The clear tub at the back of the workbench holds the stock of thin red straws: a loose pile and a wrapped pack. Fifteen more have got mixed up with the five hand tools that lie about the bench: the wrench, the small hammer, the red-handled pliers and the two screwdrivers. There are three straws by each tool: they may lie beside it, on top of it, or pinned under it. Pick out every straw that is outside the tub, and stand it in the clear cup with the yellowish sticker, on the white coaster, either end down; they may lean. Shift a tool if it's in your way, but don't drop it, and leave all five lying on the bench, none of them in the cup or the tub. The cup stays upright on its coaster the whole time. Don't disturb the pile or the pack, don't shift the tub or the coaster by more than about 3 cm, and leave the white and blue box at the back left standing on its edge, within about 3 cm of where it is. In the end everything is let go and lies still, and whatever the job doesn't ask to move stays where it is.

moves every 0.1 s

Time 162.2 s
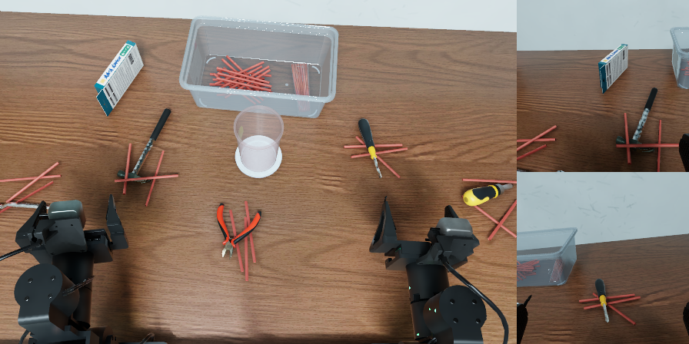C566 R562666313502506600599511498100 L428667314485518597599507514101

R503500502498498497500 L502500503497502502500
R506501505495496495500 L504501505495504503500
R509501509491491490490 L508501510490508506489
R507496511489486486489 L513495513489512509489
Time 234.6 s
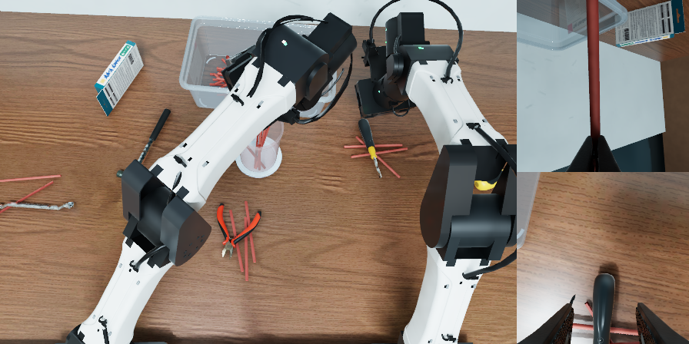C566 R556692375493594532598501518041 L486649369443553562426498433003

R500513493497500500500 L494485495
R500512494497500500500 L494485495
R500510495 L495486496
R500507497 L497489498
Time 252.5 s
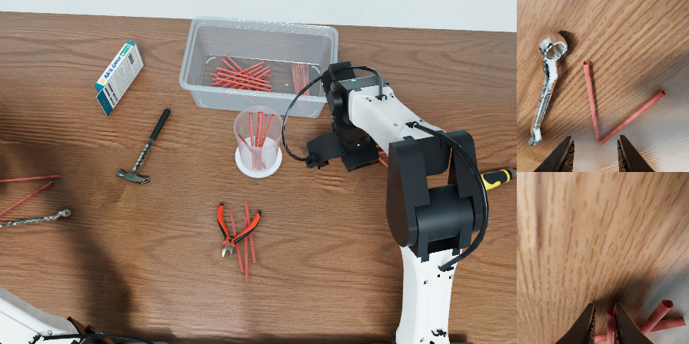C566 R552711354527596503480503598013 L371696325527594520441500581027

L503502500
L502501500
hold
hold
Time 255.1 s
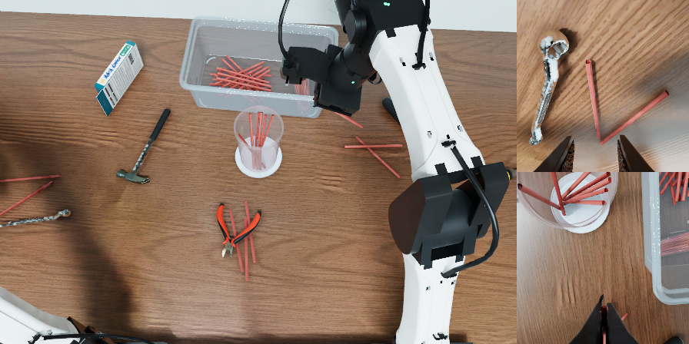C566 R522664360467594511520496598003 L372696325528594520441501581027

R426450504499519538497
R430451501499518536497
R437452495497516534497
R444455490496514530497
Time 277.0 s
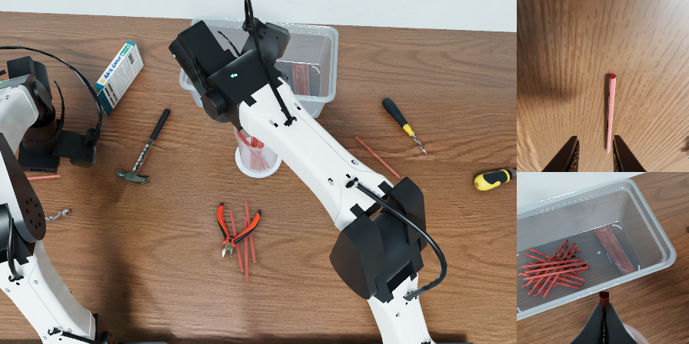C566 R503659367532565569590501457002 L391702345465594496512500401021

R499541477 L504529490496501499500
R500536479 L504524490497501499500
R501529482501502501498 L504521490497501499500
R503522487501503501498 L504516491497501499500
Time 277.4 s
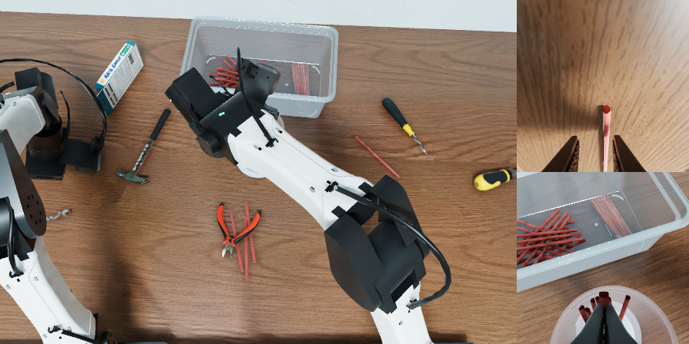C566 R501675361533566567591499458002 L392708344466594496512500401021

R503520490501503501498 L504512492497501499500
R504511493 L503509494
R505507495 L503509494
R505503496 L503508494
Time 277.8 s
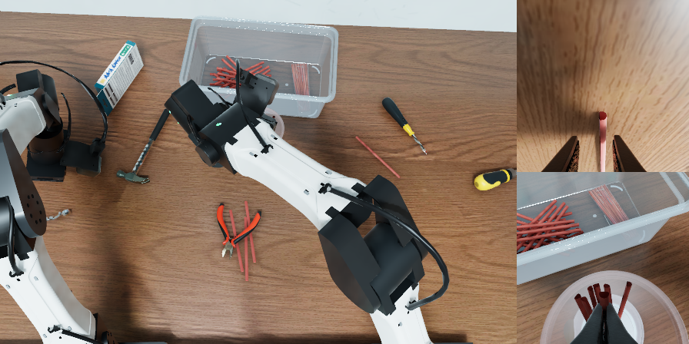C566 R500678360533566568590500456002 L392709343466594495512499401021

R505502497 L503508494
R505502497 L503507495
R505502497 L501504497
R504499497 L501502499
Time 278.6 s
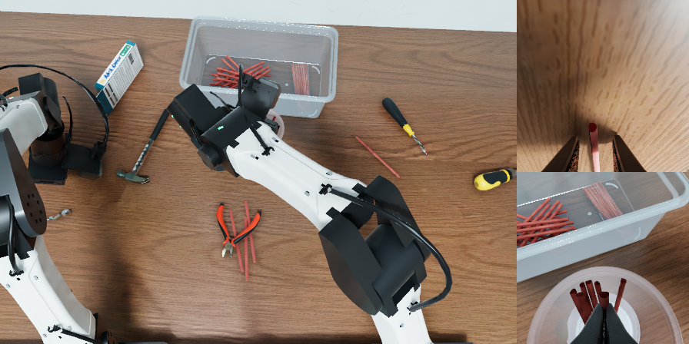C566 R501679359534566567589500455002 L392710342466594494511498401021

R500497501 L501502499
L501502499
L501502499
R500500500500500500518 L501502499499500500478
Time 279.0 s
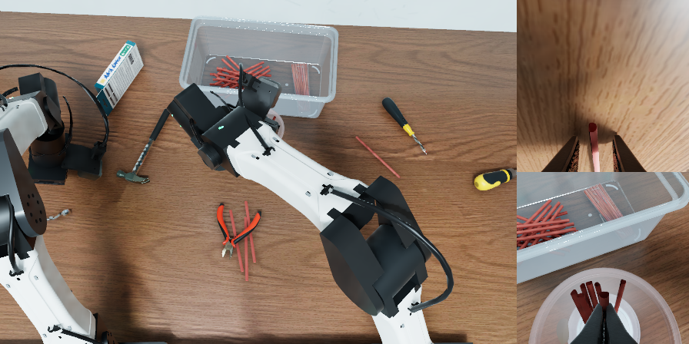C566 R501679359534566567589500455005 L392710342466594494511498401013

R500499501500500500518 L501502499499500500478
R500487500501500501512 L501502498499500500495
R501474500502500502500 L501502498
R508467500502499502500 L501502498
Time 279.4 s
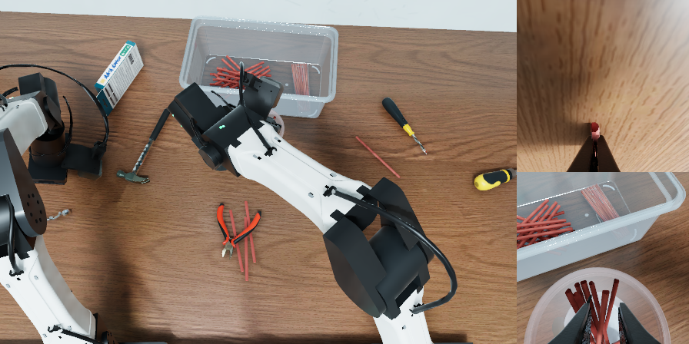C566 R502676358534566567589499455019 L392710342466594494511498401003

R514464501503498503500 L501502498
R524472500501495501500 L498481507503500501498
R533485498498493499500 L495460516507500502498
R539503496493490496500 L501443518511496500498
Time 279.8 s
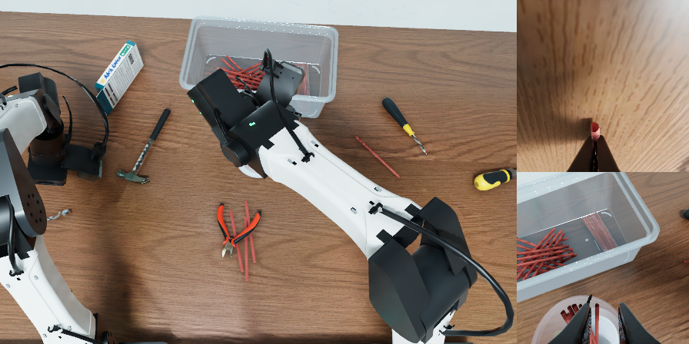C566 R510665358530563572590506457019 L392708341467594491511495401002

R538512495491486495500 L506429524516493499498
R536518494489482494500 L520421525522486495498
R534520493488478494500 L532418528527479492498
R535522493487474494500 L547426528529475489498
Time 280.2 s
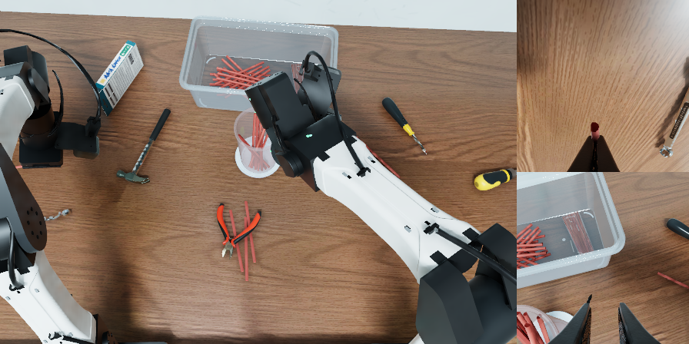C566 R525667356523565572595502468019 L399691344474596498523504403002

R536525492486470495500 L554434526529472487498
R536526492485468495505 L559442524527471485498
R533526491486465496505 L560445522525469484498
R530526491487464497500 L562447522525469483498
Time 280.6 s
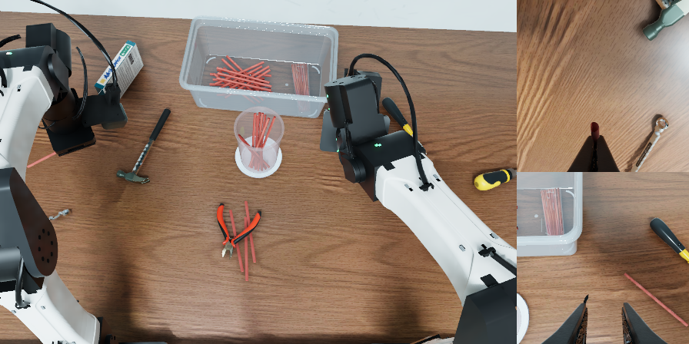C566 R542672354510573568599496489023 L417681348485598510547516413002

R528526490488462498500 L562447522525468483498
R526519493491462499500 L563444523526468483498
R525511496494461500500 L564441524527467483498
R524507498497461499500 L564439527528467483498
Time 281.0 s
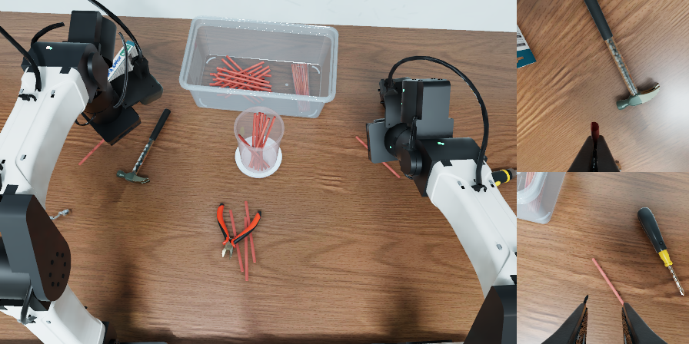C566 R558677352495579561599494516023 L439673353494597524570521432002

R523505501499461499500 L564438526528466482498
R520508505499462499500 L563436527529466482498
R519514508499463499500 L562433527530465481498
R512522507498467499500 L561431528531465481498
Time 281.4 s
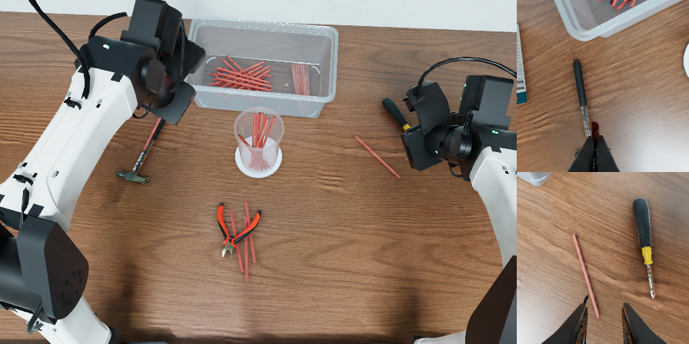C566 R570680351482582554590492543023 L463662360500590544588521457002

R507525506498470500500 L559432528531465480498
R500521506499476501500 L557441526528465480498
R498518506499481502500 L555453526525465481498
R495511505500486504500 L547465523521468483498
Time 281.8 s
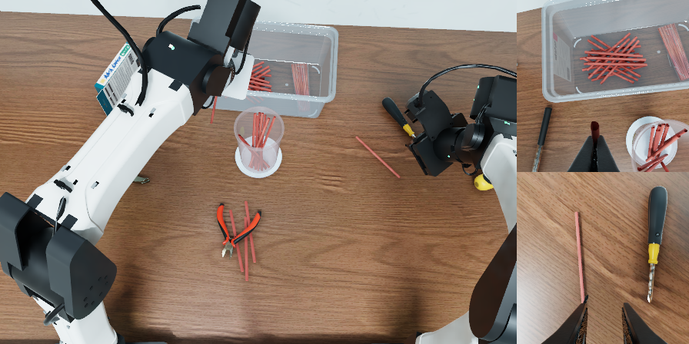C566 R572686351475585546580491560023 L487650367500578563598511486002

R494507506500490504500 L540469521520470484498
R492522496495494507500 L525480515516474488498
R489540487489496508500 L516490510513478492498
R490539487489496508500 L506489506510484495498
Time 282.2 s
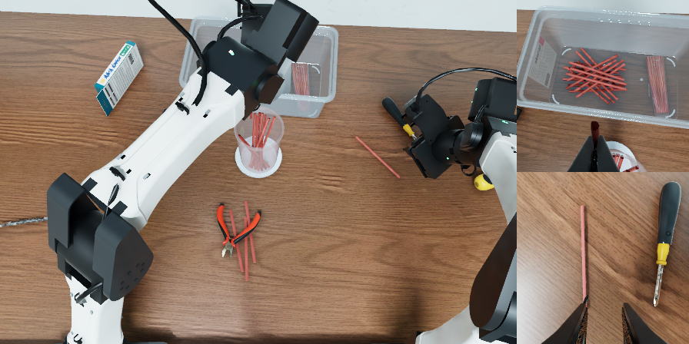C566 R572690350472586542577494563023 L497654369492573568600505507002

R491530488491497508500 L501482506509489496498
R492517494495497507500 L498473506509493496498
R492513495496497507500 L498471505509495496498
R492513495496497506500 L498474504508496497498
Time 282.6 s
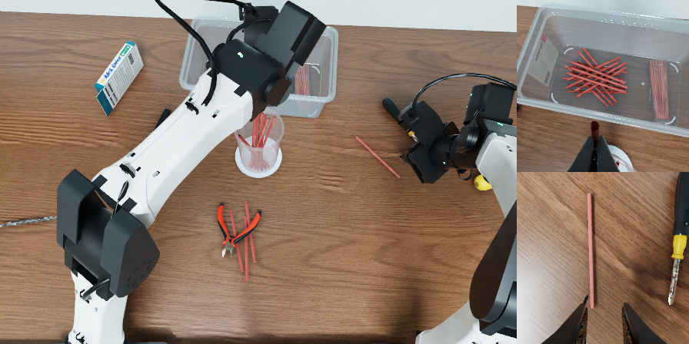C566 R571693349471587540577497563023 L498654370489572569599503512002

R492513495496497506500 L498475503508496497498
R494511496497498505500 L499478502507497498498
R496506497498498504500 L500482501505499498498
R497503498 L500486500504500498498
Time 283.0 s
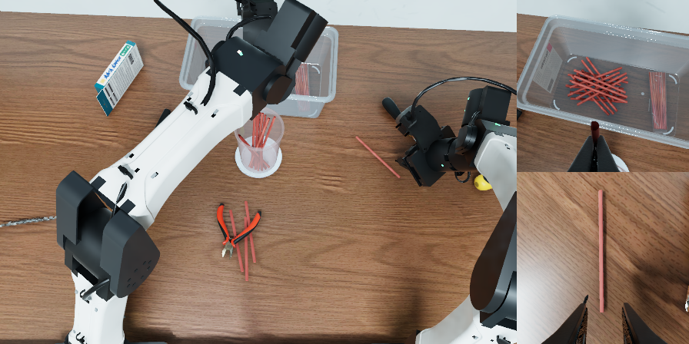C566 R570696348466587536576502565023 L497651372488569572599502515002

R498501499 L500489499
L499491498
L499493497
L499496498
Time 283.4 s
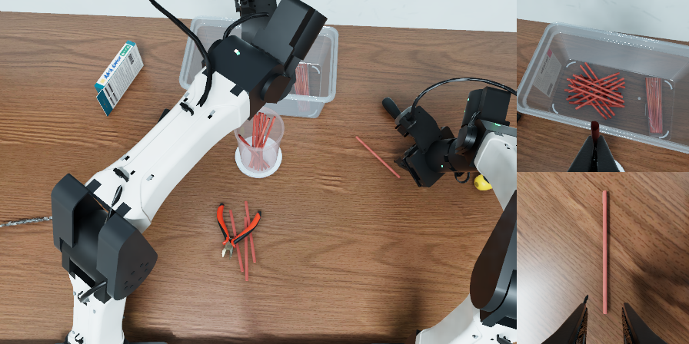C566 R569696348465587536575503566023 L497648372489567573599500515002

hold
L500503499
L500504499
L500505499
L500504499
L500505499
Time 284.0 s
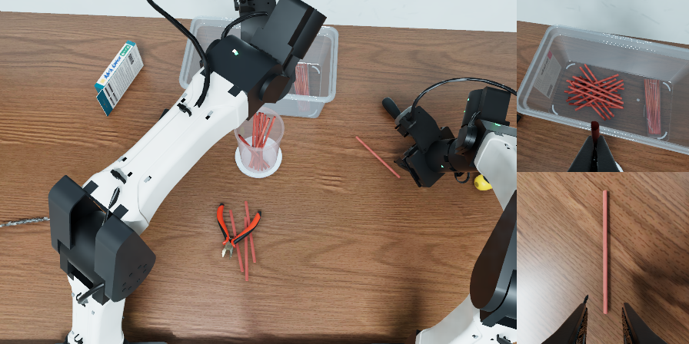C566 R569696347465587536575503566023 L497647371489567574599499515002

L500504499
L500503499
hold
hold
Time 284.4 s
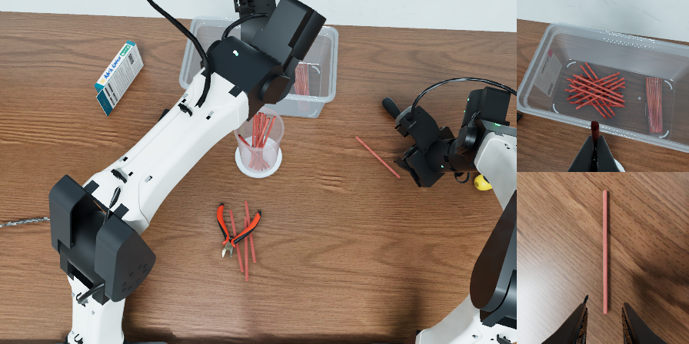C566 R569696347465587536575503566023 L497648371489567573599500515002

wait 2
R500509503 L501504495501500499498
R499517504 L500508490502500498498
R500526504 L501524485
R500531499499501500500 L502537482
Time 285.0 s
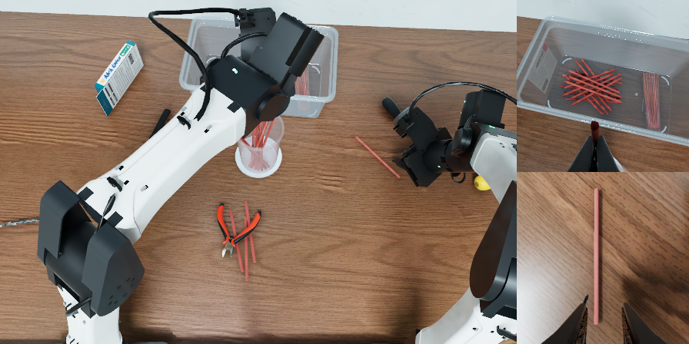C566 R570701350466586537576502566023 L498653368492565575599497513002

R499529495 L502549481
R499524492 L501554481
R499518493 L499546484499497501498
R500516493 L498536486500497501498
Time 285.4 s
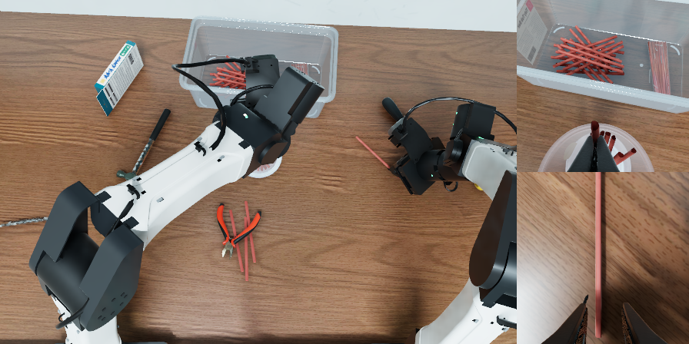C566 R570708348466586537575502566023 L499671361492567574599499512002

R500512494 L498529491500497501498
R500508495 L497528493499497502498
R500504498 L497519497499497502498
R500503498 L495514499499497502498
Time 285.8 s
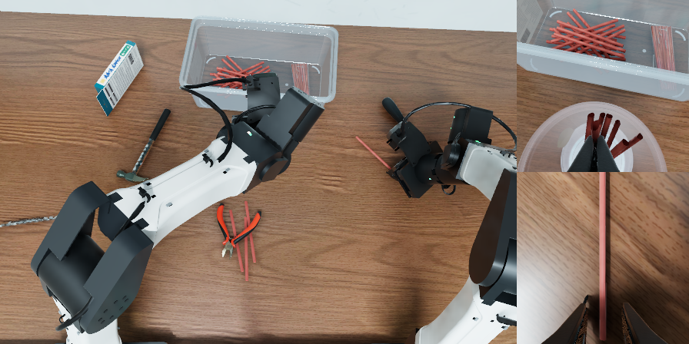C566 R569710348465586536575503566023 L500676359492567574599498512002

R500503498 L495510501499497502498
R500503498 L496510501499498502498
L496509501499498503498
L496509501499498503498
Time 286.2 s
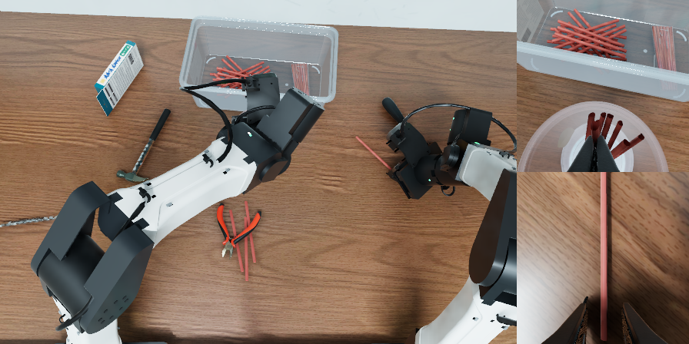C566 R569711347466586536576503565023 L500677359491567574599498513002

L496509501499498502498
L497509501
L498509501
L499508500
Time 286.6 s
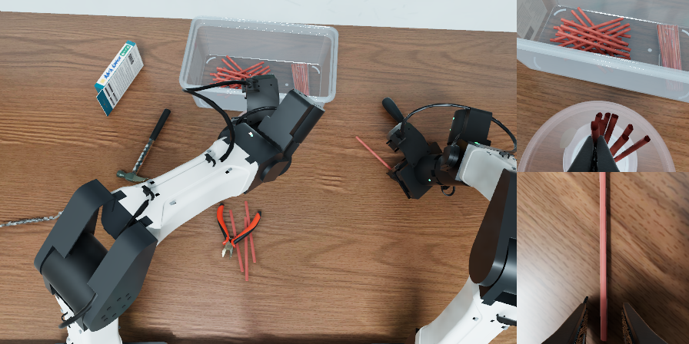C566 R569711347466586537576503565023 L499678359490567574599500514002

L499504500
hold
hold
hold
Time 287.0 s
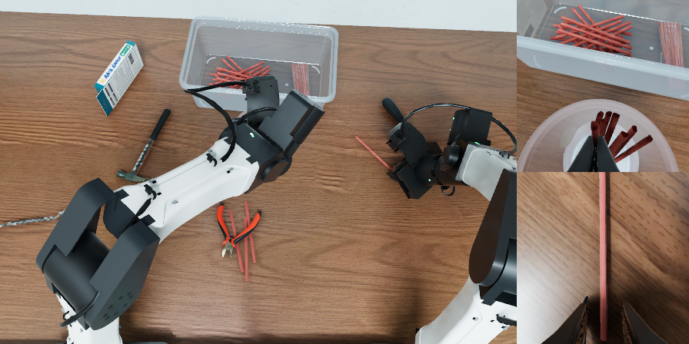C566 R569711347466586537576503565023 L499679359489567573599500514002

R500501499500500500476 L500500500500500500518
R500502499500500500476 L500500500500500500518
R499502498499500500494 L500488500501500499512
R499502498 L500475500502500498500
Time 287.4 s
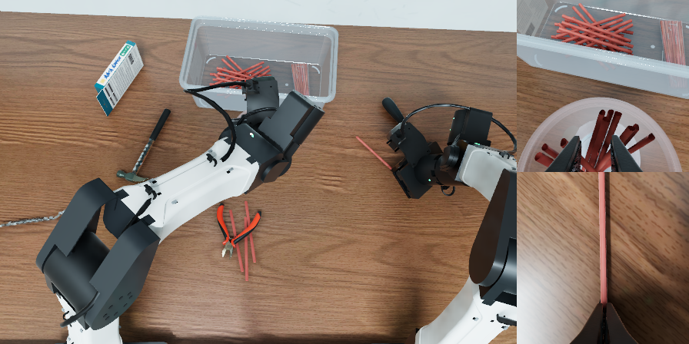C566 R569711348466586537576502565002 L498679358488568572599502514019

R500502498 L493470495503501498500
R500502498 L488462493505501496500
R502479508503500499498 L482458489507501496500
R505457517507500498498 L476463486506502497500
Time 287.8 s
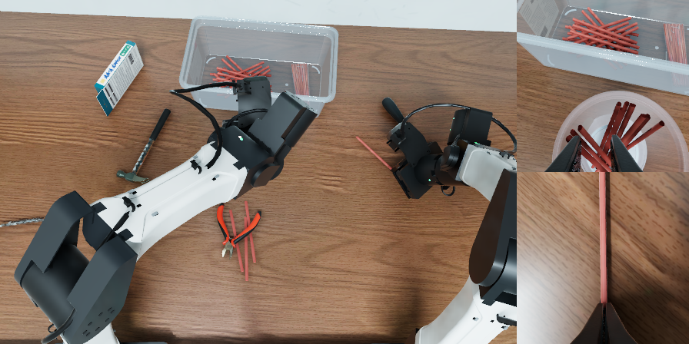C566 R569710347465587536576504565002 L494674355489567573599500514019

R503437518509498496498 L471472485505503499500
R501420521512496493498 L469476484505503499500
R494406523515489485498 L467476481505504499500
R486404522516483479498 L465475478505505499500
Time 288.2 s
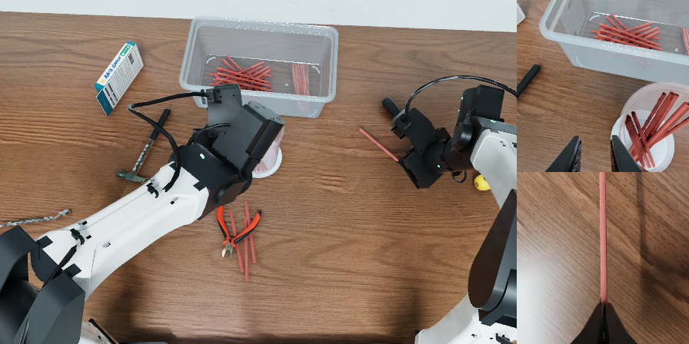C566 R568694346470590531573501568002 L483670349489564576599501514019

R481417518515478475498 L461474475505506500500
R482431514513476473498 L458474474505507500500
R481442510510476472498 L457474472506508500500
R481446509510475471498 L458474471506508499500
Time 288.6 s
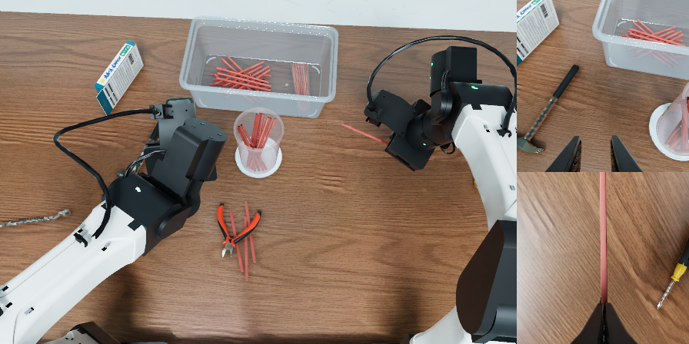C566 R559679347485595526552485584002 L466664340490560579599500513019

R479447510510475471498 L459475471506509500505
R477449510510475471498 L459478470506509500505
R475449512510475472498 L460482469505510501500
R473450513510475472498 L461484468505511501500
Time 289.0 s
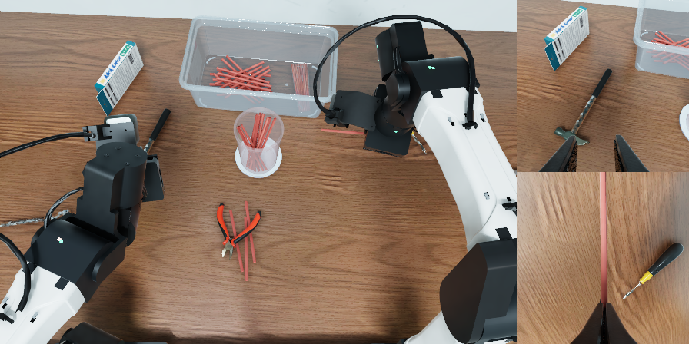C566 R549668347505596526521474594002 L447657330490555583599499513023

R471453514510476472498 L465487470505512501500
R470455514509476472498 L470490472505514501500
R469458514509477473498 L480494476504515501500
R468459514510477474498 L488495480504516501500
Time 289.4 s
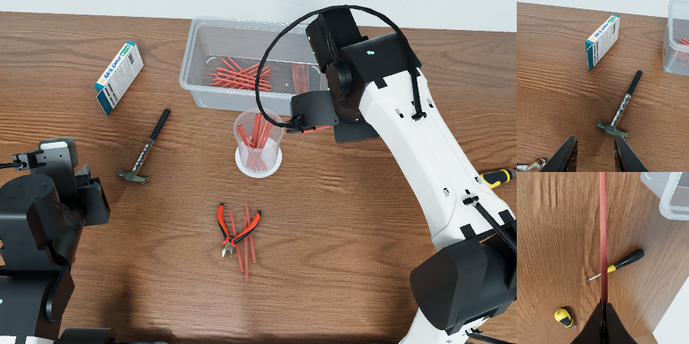C566 R537659349523592532487470595002 L430655321489551585599498514023

R467459514511478476498 L498499486503516501500
R467458514511479478498 L503498490504515501500
R468459513511480479498 L510496495504514501500
R468461512511481480498 L512495498504512501500
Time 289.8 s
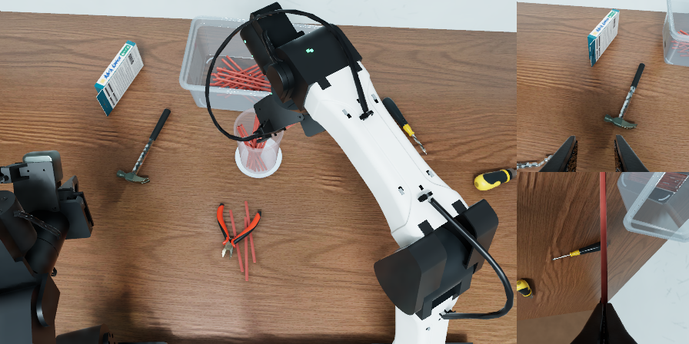C566 R525652352535583543460472587002 L427656318494551586600499507023

R467465510510481480498 L512494499503510500500
R467468509509482481498 L510493499503507500500
R469474508508482481498 L508492499503506500500
R470478507508483481498 L507492499503505501500
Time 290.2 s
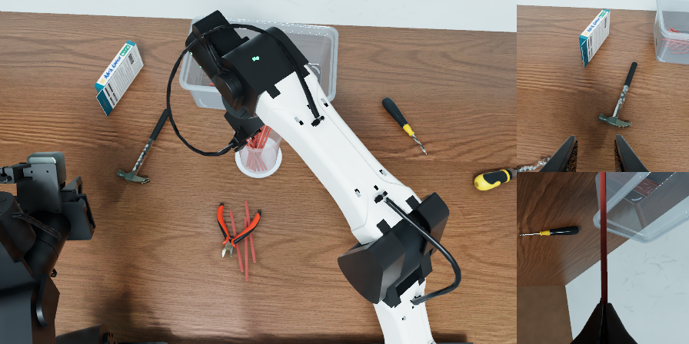C566 R514648354541574554439478576002 L429656318498550587600498503023

R479487504504486482498 L506493499503504501500
R485495502501488483498 L504494500502503500500
R493494502501492489498 L502496500
R497489502503495494498 L500498500
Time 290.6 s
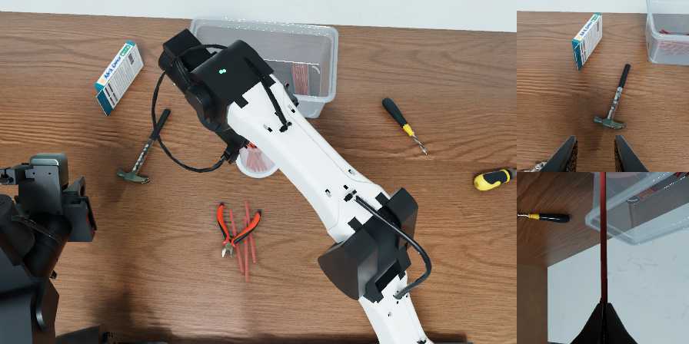C566 R509650355546568557429490570002 L430655318501549587600498499023

R499486501503497497498 L499497500
R499487500503498498498 L499497500
R498487500503498499498 L499497500
R497488500503498500498 L499497501
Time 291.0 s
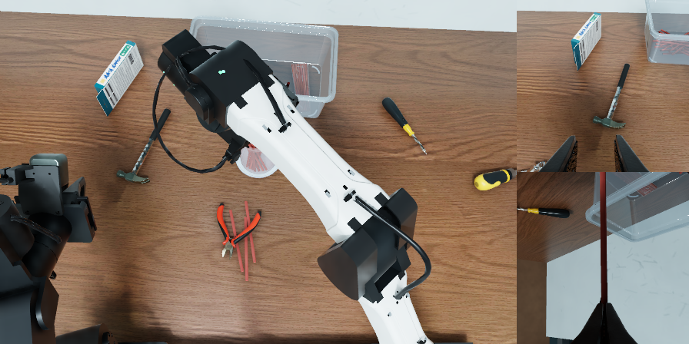C566 R510649355547566558428491569002 L430656317502549587600498499023

R497489500503498500498 L499497501
R498491500 L499497501
R500492500 L499497501
R500494500 L499497501
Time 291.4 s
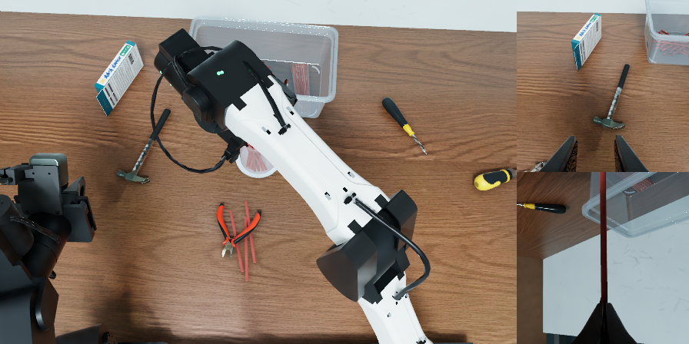C566 R509648355547565559427491568002 L430655317502549587600498499023

R500496500 L499498501
R500497500
R500498500
hold
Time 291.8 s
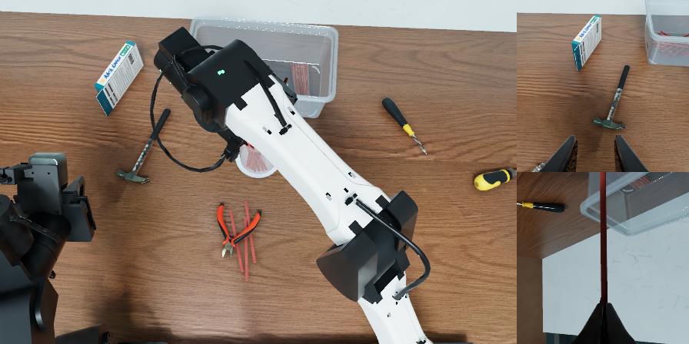C566 R509647355547565560427490568002 L430655318502548587600498499023

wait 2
R500504497501500502498
R499508496502500503498
R497524493
R495535492
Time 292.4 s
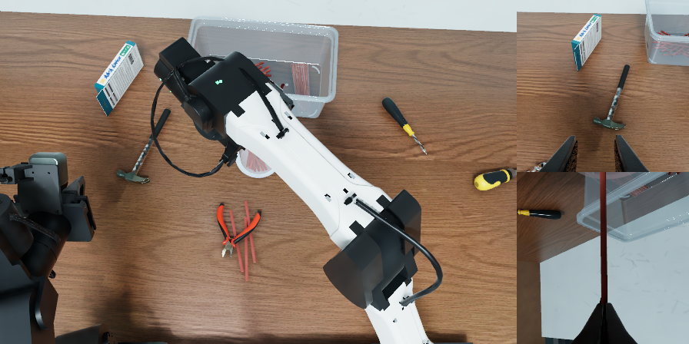C566 R507653355545565561427488567002 L430655318502549587600498499023

R494544492
R494548492
R496540493
R497532494
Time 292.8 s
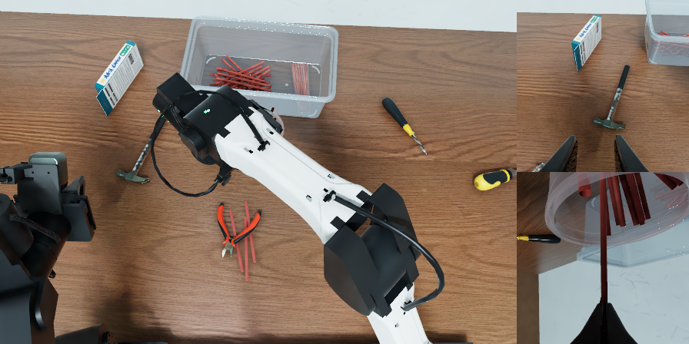C566 R504667354545565561426488566002 L430655318502548587600498499023

R499530495499502500498
R500533496498502498498
R501528497498501498498
R501524497498501497498
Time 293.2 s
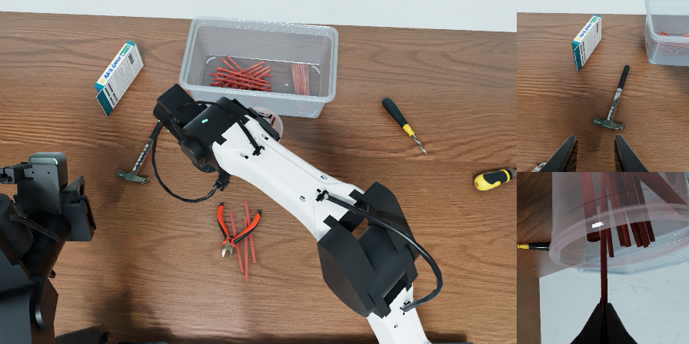C566 R504672353545565562426488567002 L430655318502548587600498499023

R501521497497501498498
R500519497497501498498
R500519498497501499498
R500518498497501499498
